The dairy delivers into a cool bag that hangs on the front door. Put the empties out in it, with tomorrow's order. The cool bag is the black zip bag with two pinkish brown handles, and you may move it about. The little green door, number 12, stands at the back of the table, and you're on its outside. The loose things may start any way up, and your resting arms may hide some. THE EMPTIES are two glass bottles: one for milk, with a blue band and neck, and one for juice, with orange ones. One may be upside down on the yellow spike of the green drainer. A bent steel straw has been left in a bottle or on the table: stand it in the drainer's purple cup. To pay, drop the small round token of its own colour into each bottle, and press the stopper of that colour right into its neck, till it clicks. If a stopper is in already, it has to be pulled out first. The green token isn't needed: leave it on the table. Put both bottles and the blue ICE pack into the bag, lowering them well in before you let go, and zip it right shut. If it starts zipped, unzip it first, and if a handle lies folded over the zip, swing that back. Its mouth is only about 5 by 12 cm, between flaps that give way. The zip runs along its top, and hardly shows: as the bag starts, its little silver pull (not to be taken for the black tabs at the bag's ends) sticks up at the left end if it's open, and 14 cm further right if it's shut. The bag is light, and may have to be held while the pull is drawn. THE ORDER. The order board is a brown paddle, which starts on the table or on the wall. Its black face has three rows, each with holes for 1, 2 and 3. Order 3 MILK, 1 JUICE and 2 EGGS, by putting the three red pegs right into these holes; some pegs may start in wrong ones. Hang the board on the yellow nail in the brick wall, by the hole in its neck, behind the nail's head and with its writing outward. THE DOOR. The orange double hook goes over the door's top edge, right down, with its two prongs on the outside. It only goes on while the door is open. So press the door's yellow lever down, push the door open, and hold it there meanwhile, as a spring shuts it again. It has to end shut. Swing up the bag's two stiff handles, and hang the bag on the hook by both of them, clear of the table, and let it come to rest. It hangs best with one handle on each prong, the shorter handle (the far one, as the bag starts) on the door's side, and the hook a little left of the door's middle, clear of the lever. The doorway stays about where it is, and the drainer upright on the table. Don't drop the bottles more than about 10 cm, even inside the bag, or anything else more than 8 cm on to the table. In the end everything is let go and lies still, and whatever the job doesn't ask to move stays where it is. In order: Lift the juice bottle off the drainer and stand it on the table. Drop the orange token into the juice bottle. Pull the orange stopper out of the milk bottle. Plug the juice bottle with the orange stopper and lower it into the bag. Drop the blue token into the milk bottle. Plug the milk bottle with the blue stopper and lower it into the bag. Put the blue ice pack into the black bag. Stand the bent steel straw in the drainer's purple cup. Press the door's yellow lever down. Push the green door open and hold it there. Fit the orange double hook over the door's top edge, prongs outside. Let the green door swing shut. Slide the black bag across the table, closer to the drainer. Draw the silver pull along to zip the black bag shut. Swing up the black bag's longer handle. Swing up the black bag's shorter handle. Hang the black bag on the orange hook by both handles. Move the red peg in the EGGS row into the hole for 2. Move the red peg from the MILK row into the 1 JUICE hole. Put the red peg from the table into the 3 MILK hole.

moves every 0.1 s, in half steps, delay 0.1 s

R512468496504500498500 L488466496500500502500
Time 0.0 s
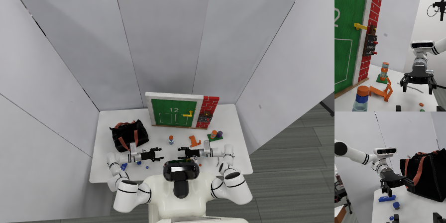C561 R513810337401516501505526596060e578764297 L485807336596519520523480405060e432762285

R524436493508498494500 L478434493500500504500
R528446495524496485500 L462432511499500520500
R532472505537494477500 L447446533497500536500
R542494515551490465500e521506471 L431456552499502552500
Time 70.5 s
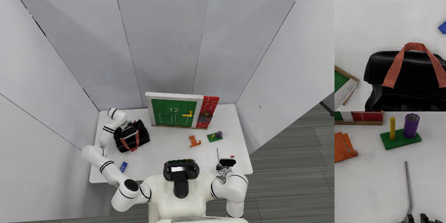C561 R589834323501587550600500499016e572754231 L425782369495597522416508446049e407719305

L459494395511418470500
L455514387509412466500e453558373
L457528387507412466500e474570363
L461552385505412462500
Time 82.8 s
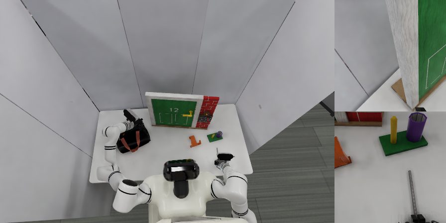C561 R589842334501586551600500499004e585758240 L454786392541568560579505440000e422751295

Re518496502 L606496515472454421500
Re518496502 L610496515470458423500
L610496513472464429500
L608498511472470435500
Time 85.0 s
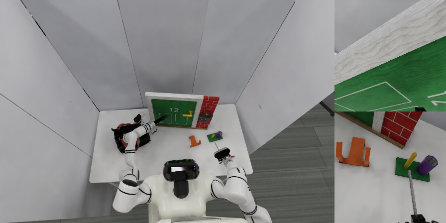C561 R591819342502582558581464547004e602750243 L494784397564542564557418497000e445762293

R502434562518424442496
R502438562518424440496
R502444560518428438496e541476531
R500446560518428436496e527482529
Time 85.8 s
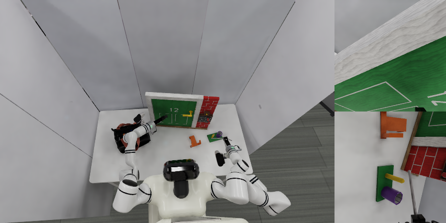C561 R594801365503566575455434559004e619741256 L494784397564542564557418497000e445762293

R497476556516440430496e478532505
R495480556516446434496
R493484550514456442496
R493486548513460446496
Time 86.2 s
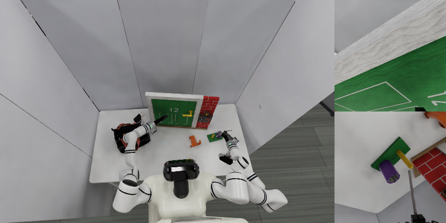C561 R596798375503557582409469526004e617745259 L494784397564542564557418497000e445762293

R491490540513468458496
R491490534511474466496
R491490526509480474496
R491488522509484480496
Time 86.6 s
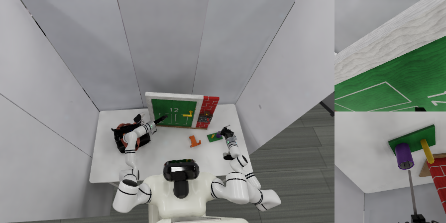C561 R596798381503552585400497505004e613750260 L494784397564542564557418497000e445762293

R490490514506492492496
R490490508
R490490506
R492490506
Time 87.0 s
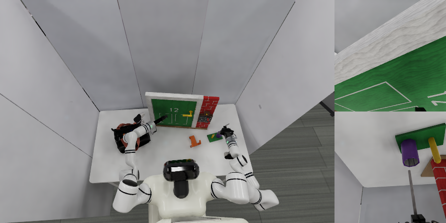C561 R596798382502551586400501502004e612751260 L494784397564542564557418497000e445762293

R492490506
R492488506
R494492504
R496494502
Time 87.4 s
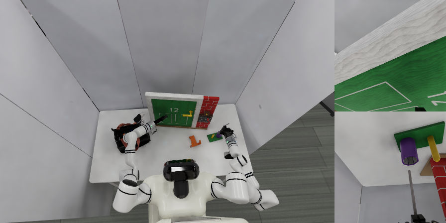C561 R595797382502550587400500502004e612751260 L494784397564542564557418497000e445762293

hold
hold
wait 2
R500530500496500504496
R498556500496500508496
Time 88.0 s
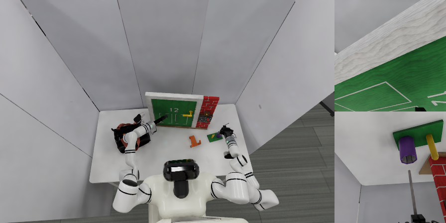C561 R595799383501550587400499502004e611751260 L494784397564542564557418497000e445762293

R496546498496500506496
R494538498
R496538500e462530493
R498542498e458532493
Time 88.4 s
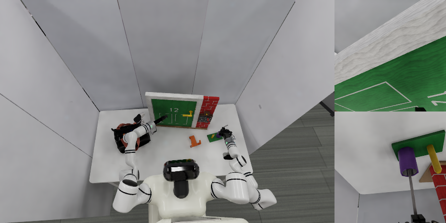C561 R595808382500551586400499500004e609754260 L494784397564542564557418497000e445762293

R496534498500504506496
R496526498
R498522498
R498518500
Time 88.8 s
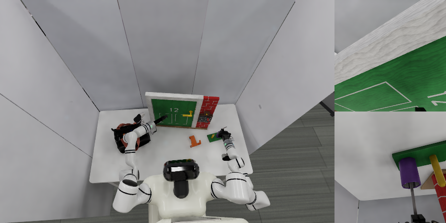C561 R595813382500551586400497502004e604757260 L494784397564542564557418497000e445762293

R498516500
R496514500e478514497
R496514500e474514497
R496516498
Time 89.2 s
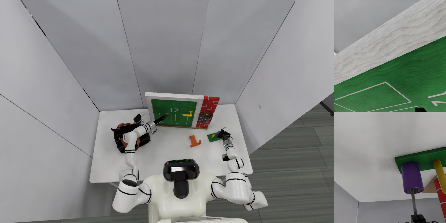C561 R595815382500551586400497501004e601759260 L494784397564542564557418497000e445762293

R498512498
R498506498500500500520
R498502500500498500520
R498504498500500500516
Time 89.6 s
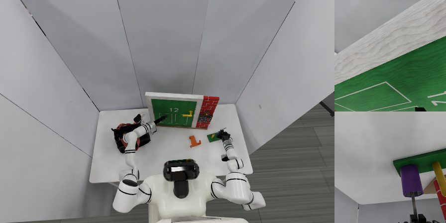C561 R595817382500551586400496502021e600760260 L494784397564542564557418497000e445762293

R498504498e492504498
hold
hold
hold
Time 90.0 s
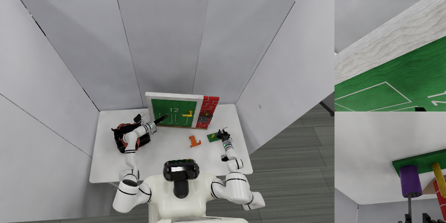C561 R595817382500551586400497502023e599760260 L494784397564542564557418497000e445762293

hold
hold
hold
hold
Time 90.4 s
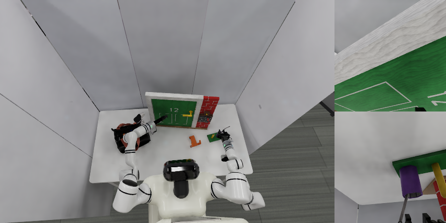C561 R595817382500551586400497502023e600759258 L494784397564542564557418497000e445762293

R501476474
R501454450
R499424458494498498476
R495404478488496498476
R488380510488496498487e543484541
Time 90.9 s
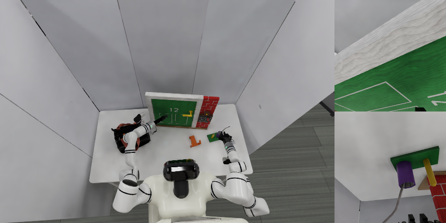C561 R594802375499554584400496502000e604756257 L494784397564542564557418497000e445762293

R481378526484494496500e552486591
R455380537482492496500
R441386538482492494500
R419398540482492494500
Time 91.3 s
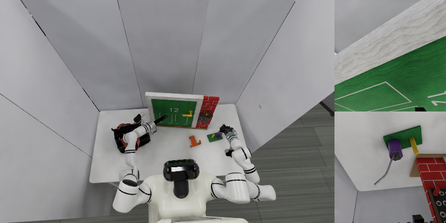C561 R587780380498566575400497500000e611750278 L494784397564542564557418497000e445762293

R405410542482492494500
R387434537484490496500
R377452535484492496500
R369476527484492496500
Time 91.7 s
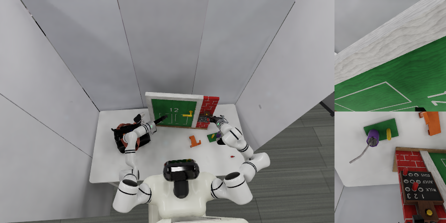C561 R566767387497576566400499497000e604739312 L494784397564542564557418497000e445762293

R363484524486492498500
R367502519486494498500
R368510517488494498500
R386514511490494500500
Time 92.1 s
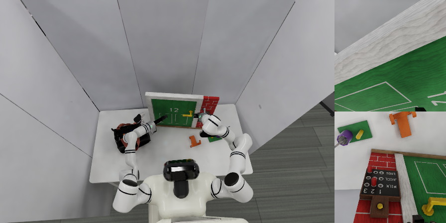C561 R540767391496582557400500493000e585731329 L494784397564542564557418497000e445762293

R400510511492496500500
R426508508494498500500
R440504506496496500500
R470504503
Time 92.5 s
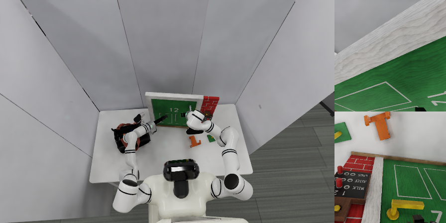C561 R525769393495585553400500491000e572727333 L494784397564542564557418497000e445762293

R488500502
hold
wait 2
R500516512 L502498516
R501534520 L503498530
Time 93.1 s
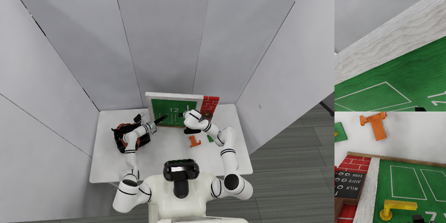C561 R523770394495585553400500490000e570728333 L494785397564543564557418498000e444762294

R504544514 L503494536
R502540504 L503494532e473480525
R500526500 L501494520e468484515
R500522500 L494496510
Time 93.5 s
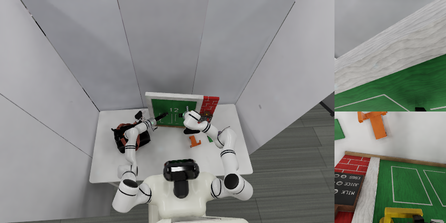C561 R523777396495585553400500490000e570731331 L495784403564542564557418497000e442759298

R500524500 L496498504
R502524498
R502516498 Le480496499
R502510498 L502500504e478492501
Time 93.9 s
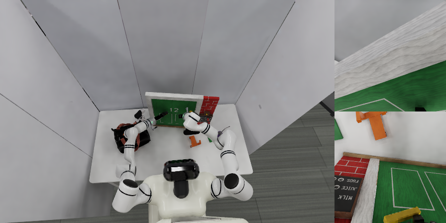C561 R523780396495584553400500490000e571733331 L496784403564542564557418497000e440758299

R500506498 L494500510
R504504504 L500500510500496500500
R504504508 L506498508
R504502510 L506498508e486494502
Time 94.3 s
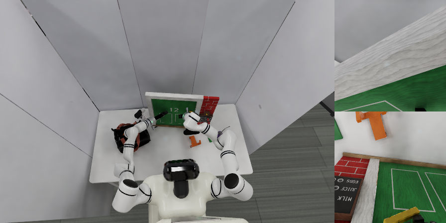C561 R523781397495585553400500490000e571733330 L494784405563543565557418499000e438757299

R504500506 L504498506e484494502
R504500502 L498496504
R504498502 L498496504
R504498502 L498496504
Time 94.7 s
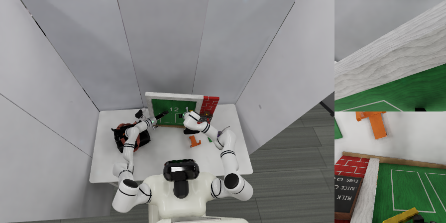C561 R523781398495585553400500490000e570732331 L495784405563542565557418498000e437757300

R504500502 L498496504
R504500500 L498496504
L498496504
L498496504
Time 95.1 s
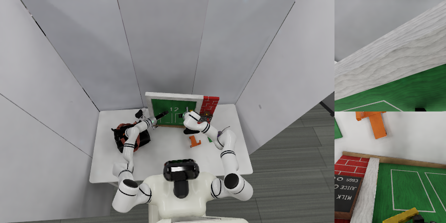C561 R524781398495585553400500490000e570732331 L495784405563542565557418498000e437756300

L498498504
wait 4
R500472490 L500498506502496500500
R498442482 L500498510
R497456450498498500526 L502498514500494500500
R500488416494496498526 L502498514500494500500
